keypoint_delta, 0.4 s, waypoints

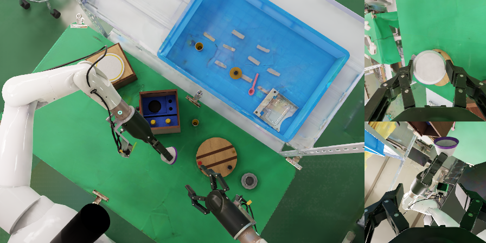R 38 1205 15, -61 34 71, -53 48 -69, 87. L -62 1310 91, 52 68 -51, -54 73 43, 56. Camera 1539, 0 99 16, 100 0 0

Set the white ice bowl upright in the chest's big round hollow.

R500500501502497502498501496 L478465508532475490496492496
